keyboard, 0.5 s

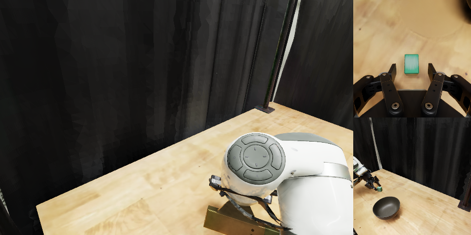R 183 448 410, 21 80 55, 93 0 -36, 62. Camera 484, 2 47 88, 100 -5 0

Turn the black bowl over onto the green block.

> d47 r67 w30 k12 q2 l1 z17
